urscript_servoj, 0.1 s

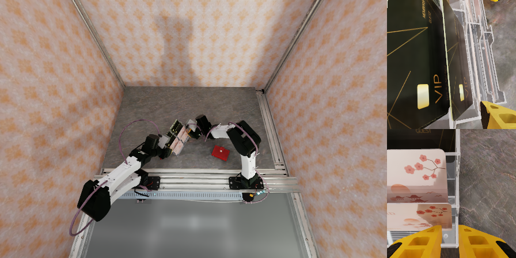R joints 39 114 59 8 -17 -17, 335 32 25, 31 63 -71, 90 -45 -1, 14. L joints -23 47 18 -21 8 -1, 199 177 64, 49 -40 -77, -52 -85 12, 48. Camera -156 4 953, 49 0 -87, 1 -100 0
servoj([0.6801, 1.9939, 1.0272, 0.1315, -0.3016, -0.3044]) # right
rq_move(215) # right
servoj([-0.4050, 0.8288, 0.3087, -0.3610, 0.1452, -0.0125]) # left
rq_move(125) # left

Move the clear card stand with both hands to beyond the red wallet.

servoj([0.6776, 1.9807, 1.0284, 0.1147, -0.3087, -0.3130]) # right
rq_move(255) # right
servoj([-0.4083, 0.8173, 0.3253, -0.3871, 0.1372, -0.0219]) # left
rq_move(172) # left
